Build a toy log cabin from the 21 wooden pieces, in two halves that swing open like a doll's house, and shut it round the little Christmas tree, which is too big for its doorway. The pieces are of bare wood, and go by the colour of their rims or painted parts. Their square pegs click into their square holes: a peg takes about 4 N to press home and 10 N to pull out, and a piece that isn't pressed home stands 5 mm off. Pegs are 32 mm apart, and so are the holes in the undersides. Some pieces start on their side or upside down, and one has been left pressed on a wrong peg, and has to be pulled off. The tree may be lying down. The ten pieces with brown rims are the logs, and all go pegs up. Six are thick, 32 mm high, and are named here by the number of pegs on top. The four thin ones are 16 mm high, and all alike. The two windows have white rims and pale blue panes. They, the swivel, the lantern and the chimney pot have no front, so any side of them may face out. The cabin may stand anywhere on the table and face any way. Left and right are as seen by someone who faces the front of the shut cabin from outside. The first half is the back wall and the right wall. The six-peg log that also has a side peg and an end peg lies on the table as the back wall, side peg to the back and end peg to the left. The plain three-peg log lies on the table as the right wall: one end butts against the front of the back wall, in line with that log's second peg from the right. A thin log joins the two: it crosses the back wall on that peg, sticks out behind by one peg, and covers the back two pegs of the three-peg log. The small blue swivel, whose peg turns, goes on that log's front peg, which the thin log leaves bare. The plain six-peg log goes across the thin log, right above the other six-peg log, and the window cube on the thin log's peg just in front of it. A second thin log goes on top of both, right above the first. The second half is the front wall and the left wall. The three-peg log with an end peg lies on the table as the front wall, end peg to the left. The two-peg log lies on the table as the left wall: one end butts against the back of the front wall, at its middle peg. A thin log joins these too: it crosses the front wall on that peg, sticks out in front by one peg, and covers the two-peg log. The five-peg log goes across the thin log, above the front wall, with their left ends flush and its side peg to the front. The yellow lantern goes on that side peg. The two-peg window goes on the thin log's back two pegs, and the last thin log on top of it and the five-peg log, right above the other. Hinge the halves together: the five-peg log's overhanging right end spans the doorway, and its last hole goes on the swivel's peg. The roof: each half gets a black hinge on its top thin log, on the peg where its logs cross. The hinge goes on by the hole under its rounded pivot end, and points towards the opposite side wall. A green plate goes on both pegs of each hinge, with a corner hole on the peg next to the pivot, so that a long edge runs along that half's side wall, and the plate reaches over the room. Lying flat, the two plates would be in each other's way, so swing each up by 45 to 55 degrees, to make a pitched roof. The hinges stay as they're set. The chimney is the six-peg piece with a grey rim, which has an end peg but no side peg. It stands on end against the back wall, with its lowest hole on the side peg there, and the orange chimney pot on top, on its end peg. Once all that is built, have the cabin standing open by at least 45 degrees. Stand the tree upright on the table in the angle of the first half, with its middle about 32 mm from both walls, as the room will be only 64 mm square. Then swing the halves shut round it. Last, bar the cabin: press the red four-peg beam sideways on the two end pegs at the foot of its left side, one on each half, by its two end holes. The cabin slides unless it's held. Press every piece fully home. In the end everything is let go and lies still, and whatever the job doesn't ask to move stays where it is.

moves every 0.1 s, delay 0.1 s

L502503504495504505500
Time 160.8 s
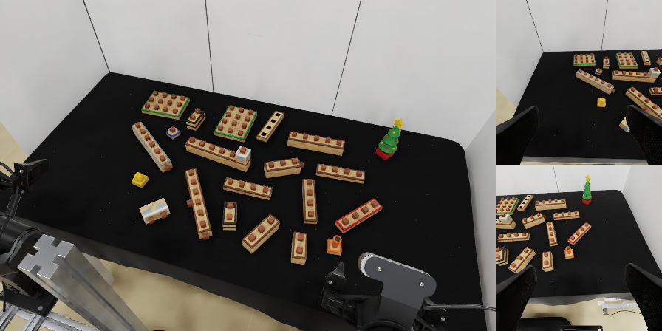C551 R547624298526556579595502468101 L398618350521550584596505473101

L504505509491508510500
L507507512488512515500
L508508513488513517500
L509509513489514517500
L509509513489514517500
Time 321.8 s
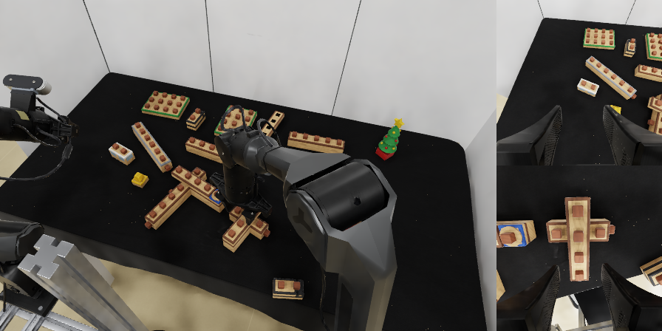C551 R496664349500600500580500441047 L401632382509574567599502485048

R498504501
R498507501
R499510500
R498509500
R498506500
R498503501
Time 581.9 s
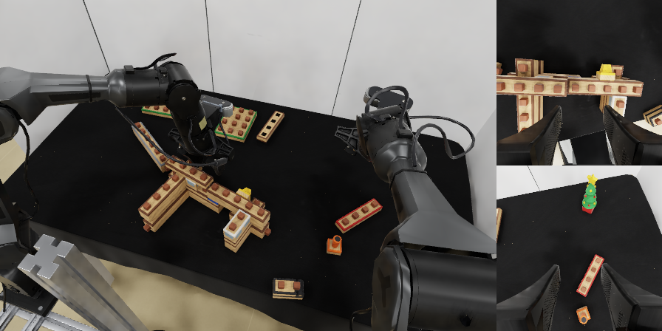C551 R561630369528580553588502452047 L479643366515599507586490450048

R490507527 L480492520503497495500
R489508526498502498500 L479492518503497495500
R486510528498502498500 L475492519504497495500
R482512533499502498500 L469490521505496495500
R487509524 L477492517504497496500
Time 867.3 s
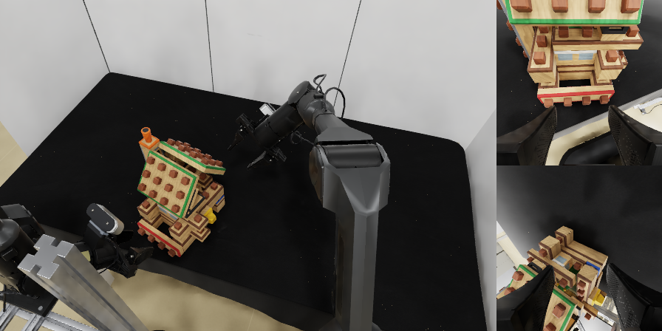C551 R495658386436577498570557456059 L443669334549567555577495437059

R502501497
R501501498
R501500498
hold
hold
hold
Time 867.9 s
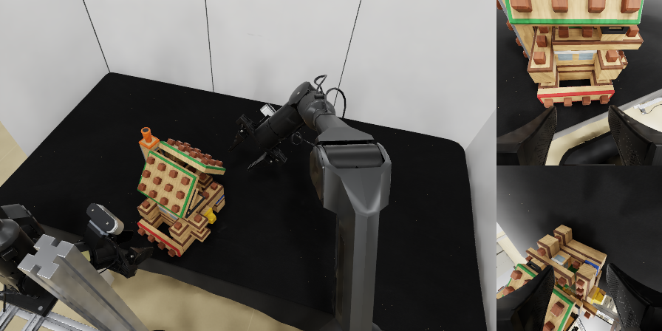C551 R495658385436577498570556456059 L443669334549567555577495437059

hold
hold
hold
hold
hold
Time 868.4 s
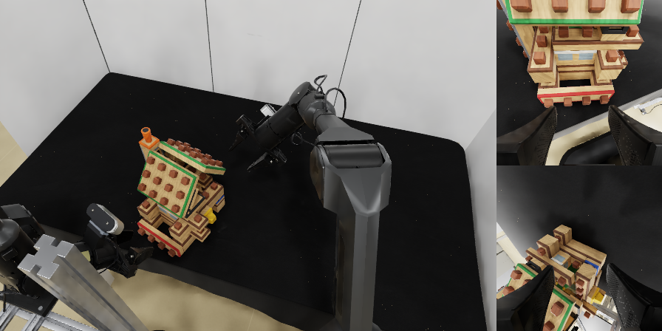C551 R495658385436577498570556456059 L443669334549567555577496437059

hold
hold
hold
hold
hold
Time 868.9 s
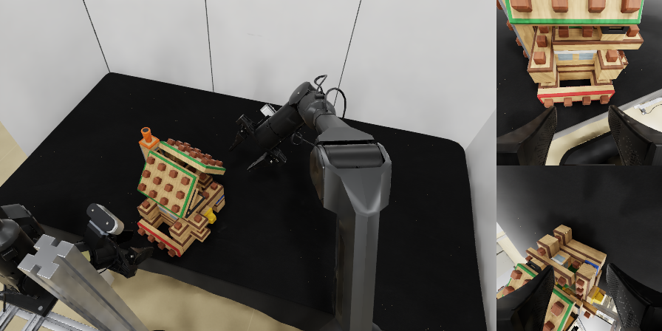C551 R495658385436577498570556456059 L443669334549567555577496437059

hold
hold
hold
hold
hold
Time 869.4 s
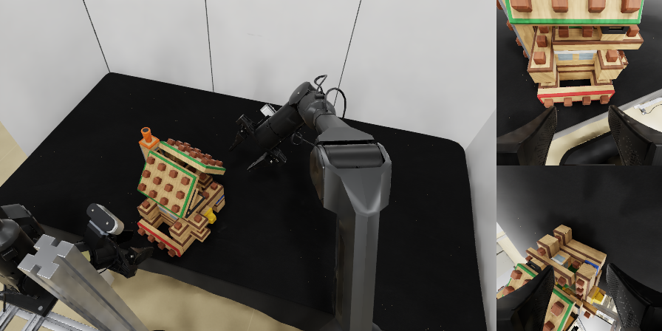C551 R495658385436577498570556456059 L443669334549567555577496437059

done
